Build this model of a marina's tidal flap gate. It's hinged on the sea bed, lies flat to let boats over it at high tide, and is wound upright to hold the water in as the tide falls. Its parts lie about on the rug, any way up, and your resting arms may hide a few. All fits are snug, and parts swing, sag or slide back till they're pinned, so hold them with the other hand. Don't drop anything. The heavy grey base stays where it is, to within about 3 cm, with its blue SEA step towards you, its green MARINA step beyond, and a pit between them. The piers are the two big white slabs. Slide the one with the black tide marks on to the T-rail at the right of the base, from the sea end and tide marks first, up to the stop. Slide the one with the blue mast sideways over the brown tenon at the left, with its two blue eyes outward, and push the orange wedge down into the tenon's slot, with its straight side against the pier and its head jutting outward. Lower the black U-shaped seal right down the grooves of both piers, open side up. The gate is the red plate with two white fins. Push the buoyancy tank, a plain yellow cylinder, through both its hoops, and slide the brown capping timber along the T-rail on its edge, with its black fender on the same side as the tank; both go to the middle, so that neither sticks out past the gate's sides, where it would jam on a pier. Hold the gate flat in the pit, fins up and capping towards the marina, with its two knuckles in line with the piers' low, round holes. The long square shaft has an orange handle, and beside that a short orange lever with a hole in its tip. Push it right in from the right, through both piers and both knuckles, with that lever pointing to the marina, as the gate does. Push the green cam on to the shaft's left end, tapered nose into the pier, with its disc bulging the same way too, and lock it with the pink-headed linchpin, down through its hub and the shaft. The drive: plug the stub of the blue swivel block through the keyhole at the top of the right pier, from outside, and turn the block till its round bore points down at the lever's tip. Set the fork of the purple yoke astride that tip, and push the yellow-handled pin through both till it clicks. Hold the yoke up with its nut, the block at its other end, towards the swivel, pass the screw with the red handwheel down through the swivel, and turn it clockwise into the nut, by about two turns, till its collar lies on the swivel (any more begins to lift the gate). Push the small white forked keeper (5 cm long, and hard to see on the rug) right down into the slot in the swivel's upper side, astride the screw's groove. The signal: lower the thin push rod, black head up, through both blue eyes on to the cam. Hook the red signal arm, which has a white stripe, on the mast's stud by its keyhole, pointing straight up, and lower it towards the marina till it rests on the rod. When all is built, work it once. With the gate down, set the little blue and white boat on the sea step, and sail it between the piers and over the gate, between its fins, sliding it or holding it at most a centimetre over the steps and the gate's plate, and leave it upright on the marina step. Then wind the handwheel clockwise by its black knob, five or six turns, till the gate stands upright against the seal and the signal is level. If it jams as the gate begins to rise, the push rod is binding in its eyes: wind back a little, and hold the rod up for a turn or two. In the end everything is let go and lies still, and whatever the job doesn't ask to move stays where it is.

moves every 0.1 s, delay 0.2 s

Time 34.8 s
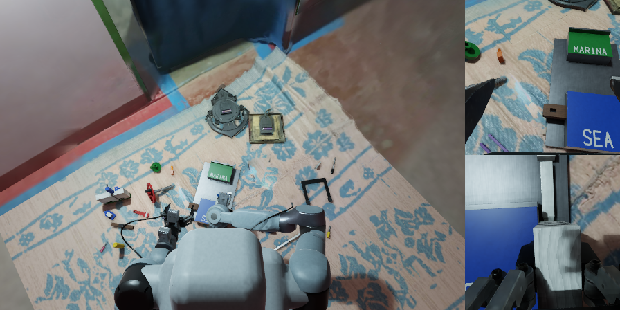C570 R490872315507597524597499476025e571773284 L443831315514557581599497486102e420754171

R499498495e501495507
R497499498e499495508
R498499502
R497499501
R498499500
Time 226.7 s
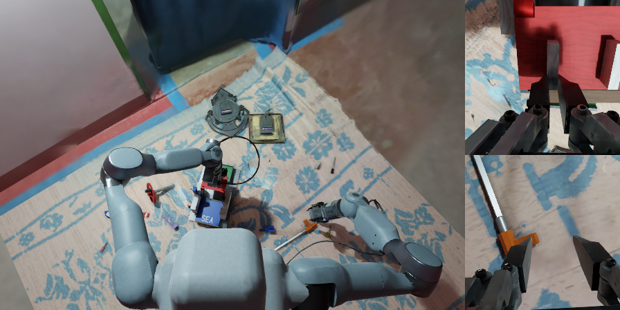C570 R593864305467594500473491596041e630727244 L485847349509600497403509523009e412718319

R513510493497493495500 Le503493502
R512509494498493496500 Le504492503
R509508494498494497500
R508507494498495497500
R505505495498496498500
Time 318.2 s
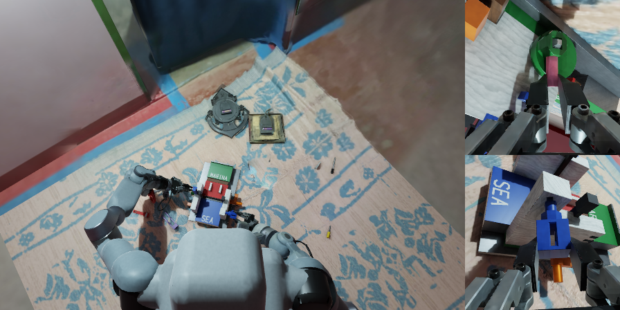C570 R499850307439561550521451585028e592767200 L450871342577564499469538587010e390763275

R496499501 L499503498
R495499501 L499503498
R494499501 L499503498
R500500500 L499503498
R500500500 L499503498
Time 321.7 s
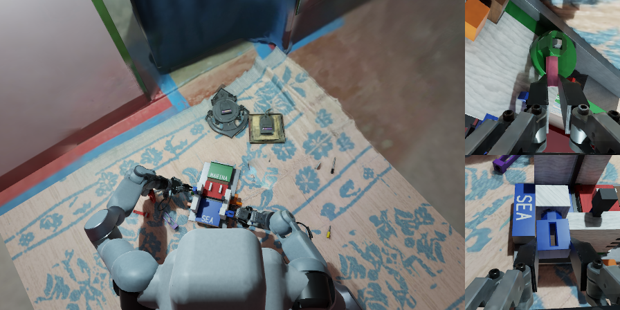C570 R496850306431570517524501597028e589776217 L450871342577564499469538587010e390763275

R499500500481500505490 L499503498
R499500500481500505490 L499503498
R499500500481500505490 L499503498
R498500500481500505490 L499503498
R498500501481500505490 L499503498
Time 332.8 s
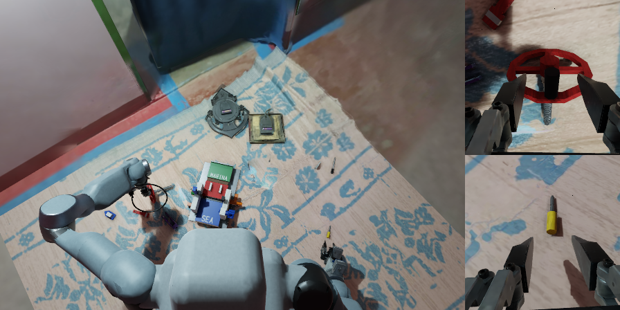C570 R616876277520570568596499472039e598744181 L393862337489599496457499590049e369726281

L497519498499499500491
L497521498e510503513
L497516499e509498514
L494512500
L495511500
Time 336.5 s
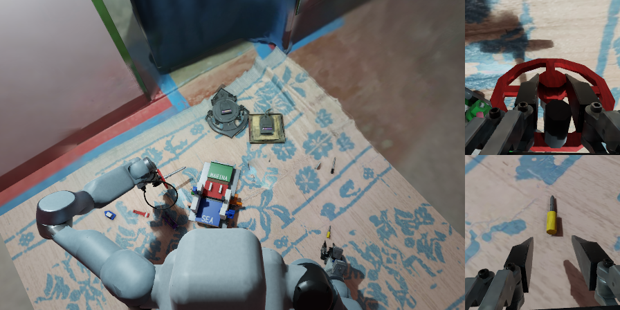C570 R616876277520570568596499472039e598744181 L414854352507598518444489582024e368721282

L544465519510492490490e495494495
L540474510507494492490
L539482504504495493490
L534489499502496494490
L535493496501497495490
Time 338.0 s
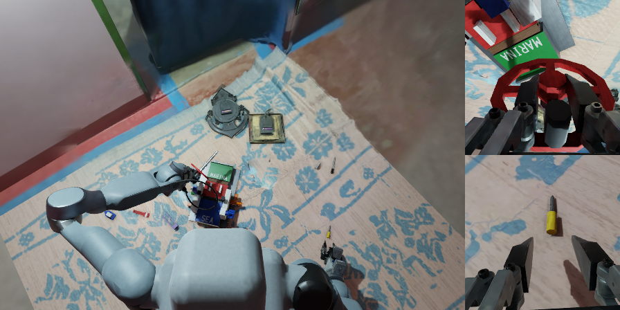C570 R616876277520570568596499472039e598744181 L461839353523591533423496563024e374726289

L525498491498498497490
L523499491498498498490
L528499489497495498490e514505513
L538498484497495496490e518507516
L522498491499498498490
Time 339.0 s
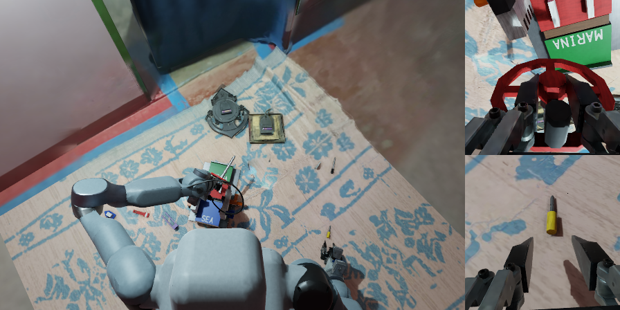C570 R616876277520570568596499472039e598744181 L489839340526593527414509550024e388735299

L525499484496494500490
L534499479495495498490
L521499487497497498490
L519499487496496499490
L523499481495494500490
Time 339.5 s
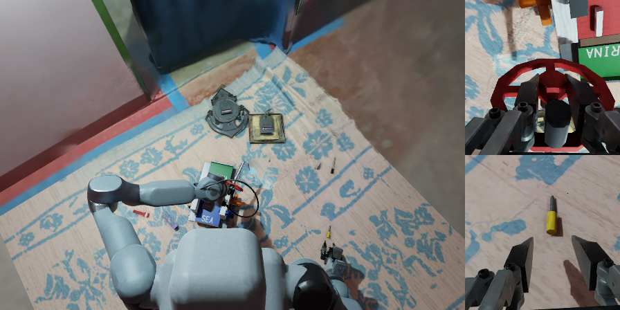C570 R616876277520570568596499472039e598744181 L500839334525594524411513543024e396740303

L531499476494494500490
L518500485496497500490
L517499486496497500490
L519500481494494501490
L528499474493494500490
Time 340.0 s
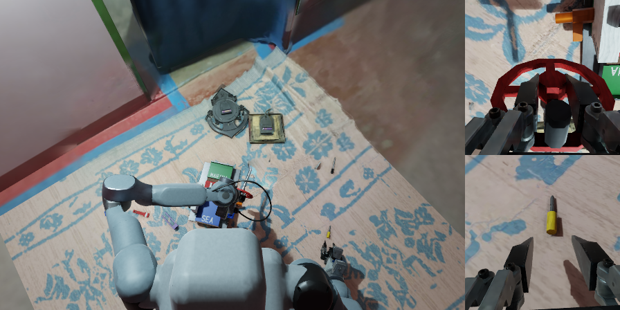C570 R616876277520570568596499472039e598744181 L509839325522596517407515533024e405746305

L516500485496496500490
L514504484496496501490
L515508477494494502490
L519508474493495501490
L509515477495495502490
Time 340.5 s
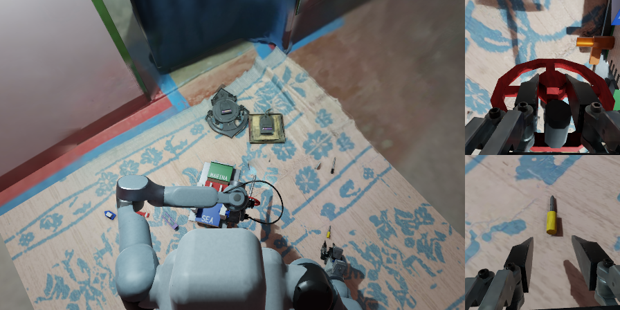C570 R616876277520570568596499472039e598744181 L519840313519598509404517523024e414751306

L502522478496495503490
L499525475496496504490
L497525476496496504490
L495525475496496504490e510508496
L492526474496496505490e510507496
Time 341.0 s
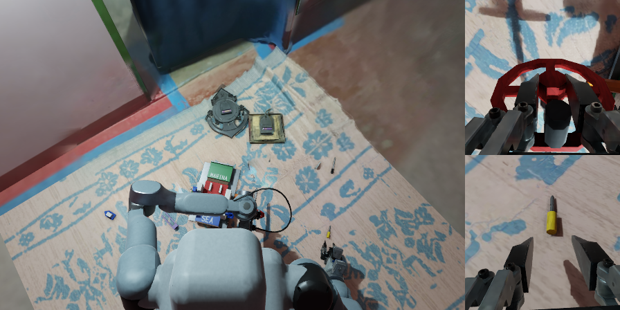C570 R616876277520570568596499472039e598744181 L522850301514599503402514514024e422758303

L496515485497499503490
L495513482497499503490
L493516477496498504490
L491521468495498505490
L495513482497499504490
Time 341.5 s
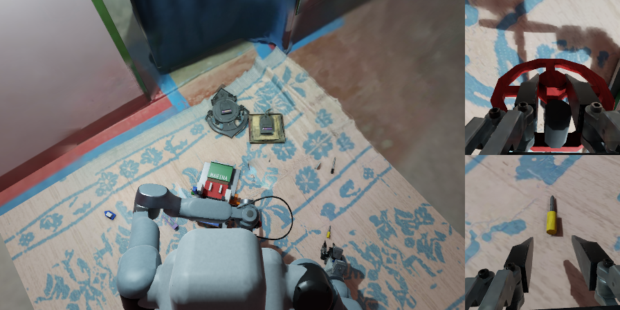C570 R616876277520570568596499472039e598744181 L518859290507600496401508509024e425762301

L495512483497499503490e507503499
L495513483497499503490e507503498
L493514482497500504490
L496511484497499503490
L497507491
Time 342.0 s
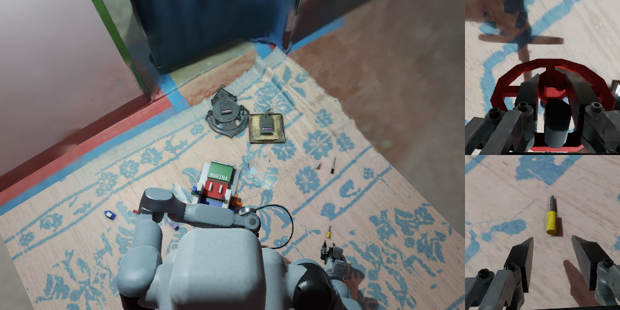C570 R616876277520570568596499472039e598744181 L516866280501600491400502508024e428765298

L498508494
L499509495499499501490
L499509495
L499507496
L499507496
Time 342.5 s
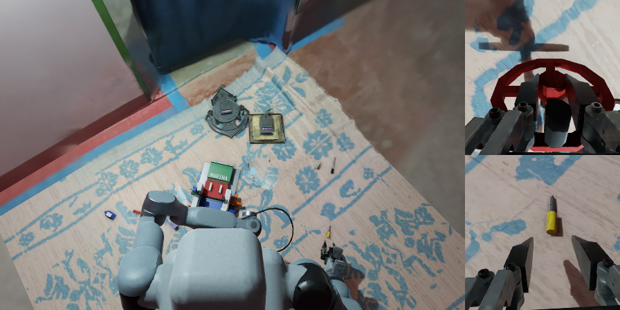C570 R616876277520570568596499472039e598744181 L514870276499599488400500506024e430767296

L500505497e504499501
L500506499e504499502
L501506501
L500505501
L501502500
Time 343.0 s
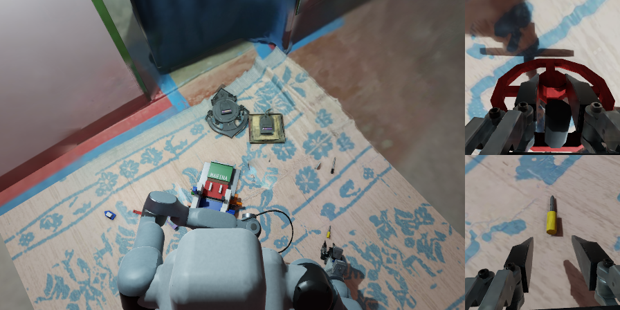C570 R616876277520570568596499472039e598744181 L514874275499599488400499506024e431768296

hold
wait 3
L499502500499501501490
L497504500
L497504501
L498504500
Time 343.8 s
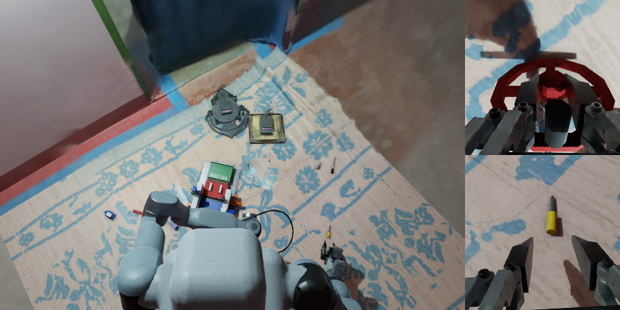C570 R616876277520570568596499472039e598744181 L514875275498599488400499507024e431768296

L499503500
L499503500
L500503500
L500503499
L500502499
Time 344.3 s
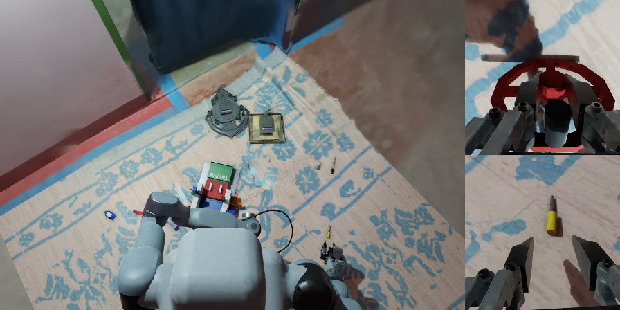C570 R616876277520570568596499472039e598744181 L513876275498599487400499507024e431768296

L500500500
hold
L500499500
L499498500
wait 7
L500500500500500500514
L500500500500500500512
L500500500500500500510
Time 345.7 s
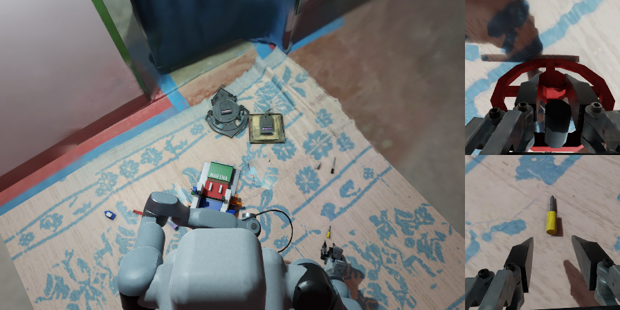C570 R616876277520570568596499472039e598744181 L513876275498599487400499507024e431768296

hold
hold
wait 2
L500495501
L500490501
L502479503
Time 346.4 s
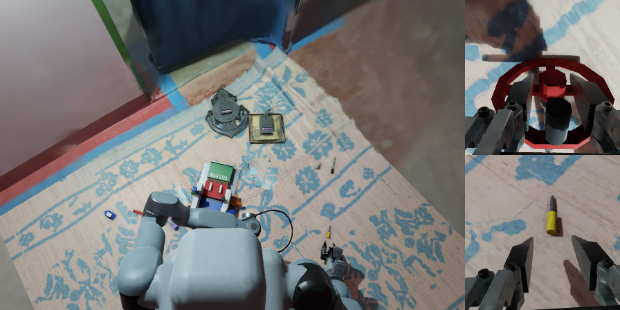C570 R616876277520570568596499472039e598744181 L513875275498599487400498507035e431767297

L502471504
L503465505
L503464504
L503465504499499499496
L502467504498497500500e498481517
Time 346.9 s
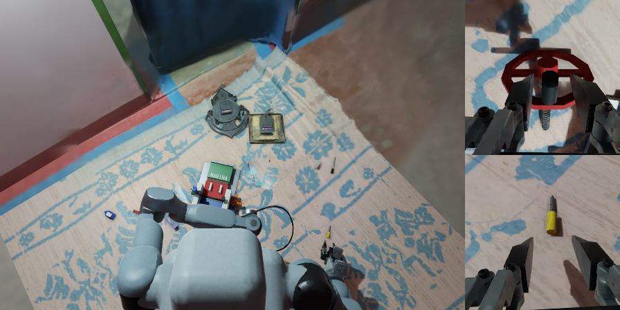C570 R616876277520570568596499472039e598744181 L513859277497599487400498507034e429762301

L499473505496493501500e498480517
L497478506494490502500
L494484505492486503500
L495485505491484503500e492487509
L494486505490484504500e492483511
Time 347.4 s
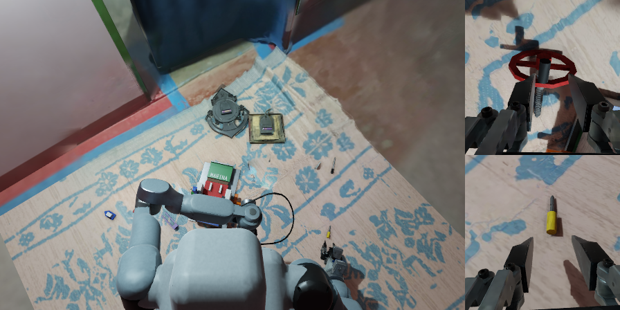C570 R616876277520570568596499472039e598744181 L511847277498596474401494489031e425756306

L493487510492484504500
L494488508491483504500
L494487505490484504500e489487506
L495487505490484504500e489482509
L493488510492484504500
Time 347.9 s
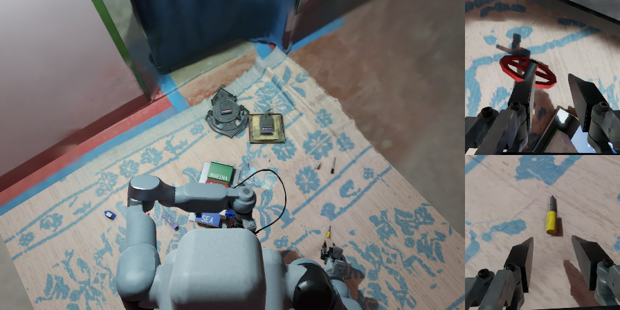C570 R616876277520570568596499472039e598744181 L509840277501590457408484465031e419752307

L493489508491483504500
L494487505490483504500e485489502
L494487504490484504500e486485504
L492489509492484504500
L493489507491484504500
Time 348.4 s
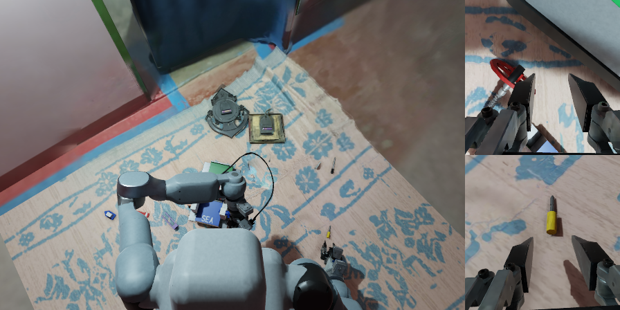C570 R616876277520570568596499472039e598744181 L505832279510581442423469444031e412746308

L495488506490484504500e484491498
L495487505490483504500e484488499
L492489508491483505500
L492489506491484504500
L494488505490484503500
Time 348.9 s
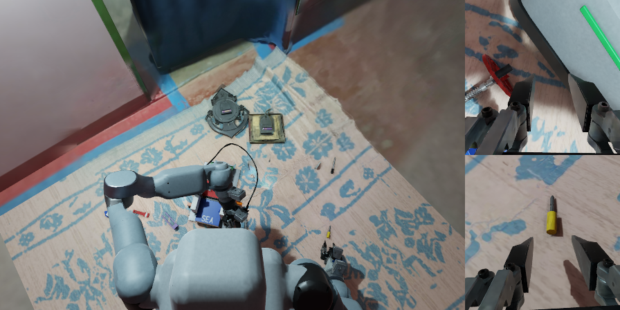C570 R616876277520570568596499472039e598744181 L501824281525569432447451431031e402742306

L494487505490484504500e481488495
L494488505490484504500e482484497
L491490507492484505500
L491490505491484505500
L491493506493485506500
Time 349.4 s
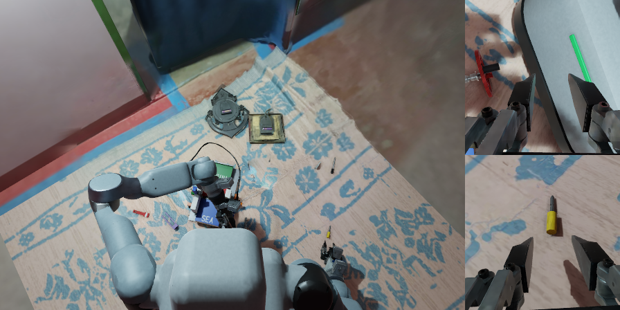C570 R616876277520570568596499472039e598744181 L498817283541558430473435429031e392737302

L489499509496485508500e482484493
L487503509499487509500e485475499
L484507509502491510500
L487506507501492509500
L492503504501496505500e500476510
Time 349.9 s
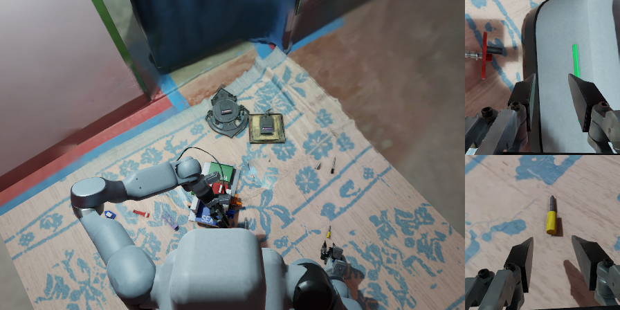C570 R616876277520570568596499472039e598744181 L493817287549562438500429429031e385730299

L492504504501498504500
L493504504501496505500
L494505504501495505500
L493504504501497504500
L493504504501497504500
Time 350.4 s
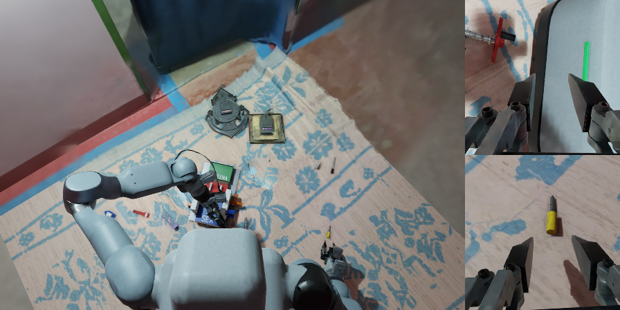C570 R616876277520570568596499472039e598744181 L490818289548566442510430429031e383722301

L493504505501496504500e502483506
L494503503500497503500e503483507
L497502501
hold
hold
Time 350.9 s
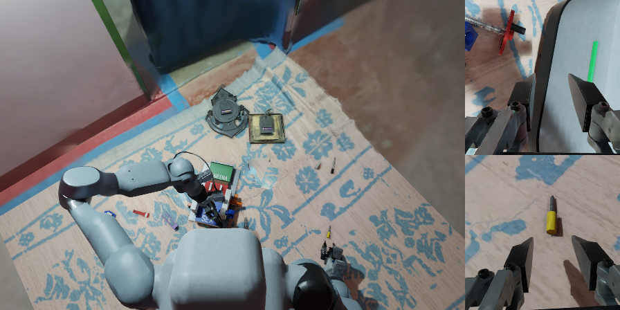C570 R616876277520570568596499472039e598744181 L487819291548568445518431430031e383715303

hold
L492505507501494506500
L484509512502488512500
L479509514502487514500e504466508
L478509512501488514500e508466509
L478510514502488514500
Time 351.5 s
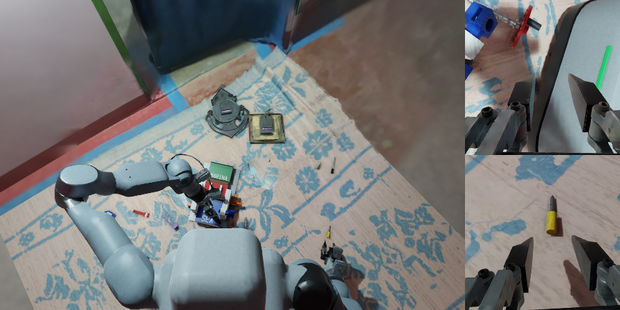C570 R616876277520570568596499472039e598744181 L483822294546575452537435433031e384710303

L478510513502487514500
L480509512501487514500e506480504
L480509513502487514500e510479507
L479509514502488514500
L478509513501488514500
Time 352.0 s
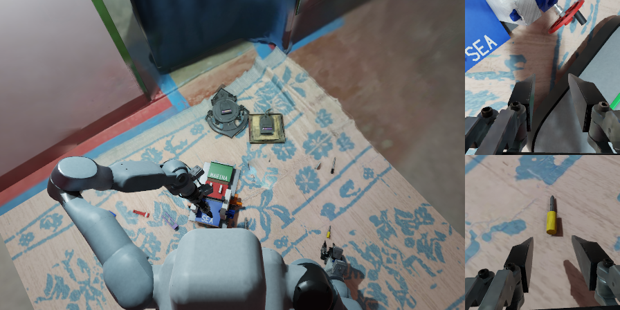C570 R616876277520570568596499472039e598744181 L473827302535587465567450445031e387698306

L480509514502487514500e517481510
L480509515502487513500e523478513
L478509514502488514500
L477510515502487515500
L479509516502487514500
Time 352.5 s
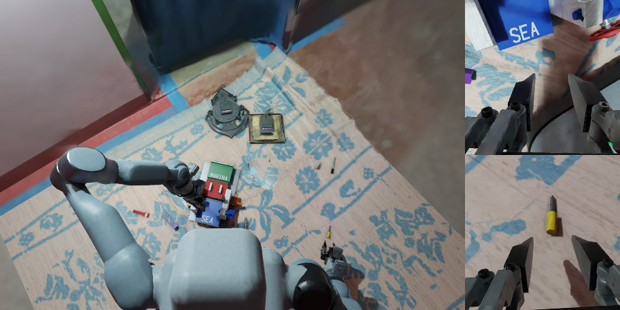C570 R616876277520570568596499472039e598744181 L461832309518595473590473466031e395690311

L479509517502487513500
L479509517502486514500
L479509517503486514500
L480511514504487513500
L480513510504487512500e471539489
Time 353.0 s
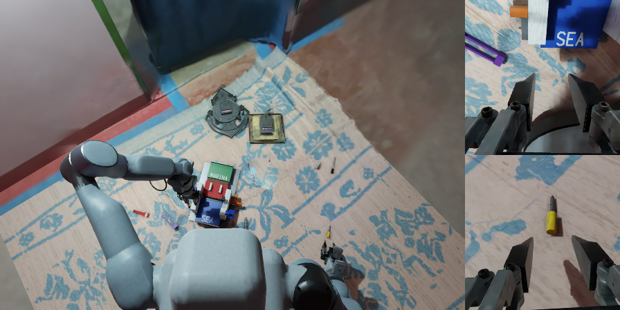C570 R616876277520570568596499472039e598744181 L450836316499598479600499490031e398692313

L487516501508487507500
L492519496512487505500
L491520486512489505500e480531487
L490522484513490504500e477539483
L492523480513489503500
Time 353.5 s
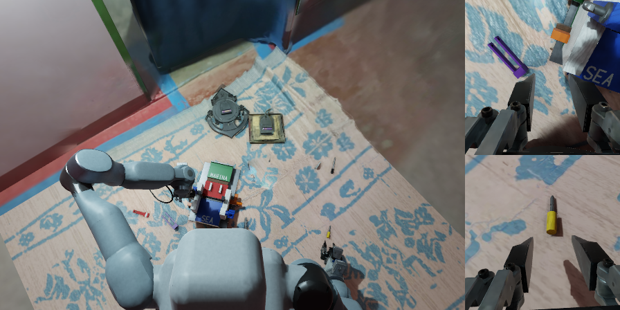C570 R616876277520570568596499472039e598744181 L443844318488599496598512512031e393703311

L493522481513490503500
L490522482513490504500e496535491
L489523482513489505500e498540490
L491523481513488504500
L491523483513489504500
